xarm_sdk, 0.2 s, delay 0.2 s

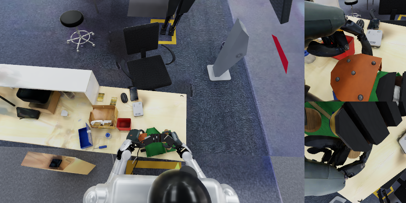R 347 -57 162, 5 85 -52, 100 -1 9, 55, tips 23 87 132, 2 164 142, -23 94 76, -48 99 82, -69 120 74. L 349 91 185, 6 -51 -86, -100 2 -8, 67, tips 19 -58 75, 12 -160 143, -18 -101 65, -33 -120 76, -54 -128 64. Camera 46 55 1357, 45 -2 -89, -1 -100 2
right.set_servo_cartesian([347.4, -57.0, 162.2, 170.4, -58.2, 97.8])
right.set_gripper_position(481)
right.move_thumb(23.4, 87.2, 131.6)
right.move_index(2.1, 163.9, 141.9)
right.move_middle(-22.6, 93.7, 76.0)
right.move_ring(-47.5, 98.5, 82.2)
right.move_little(-69.0, 120.2, 73.9)
left.set_servo_cartesian([348.7, 91.2, 185.1, -174.6, -30.7, -93.6])
left.set_gripper_position(471)
left.move_thumb(19.2, -57.8, 74.8)
left.move_index(11.5, -159.8, 142.8)
left.move_middle(-17.9, -101.4, 65.3)
left.move_ring(-32.9, -119.9, 75.7)
left.move_little(-54.1, -128.0, 63.9)

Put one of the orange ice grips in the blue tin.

right.set_servo_cartesian([347.5, -57.2, 162.3, 170.5, -58.2, 97.8])
right.set_gripper_position(44)
right.move_thumb(23.4, 86.3, 131.7)
right.move_index(2.1, 163.4, 141.9)
right.move_ring(-47.5, 98.5, 82.1)
left.set_servo_cartesian([351.1, 91.9, 188.6, -174.2, -31.0, -93.6])
left.set_gripper_position(147)
left.move_thumb(19.2, -57.7, 74.7)
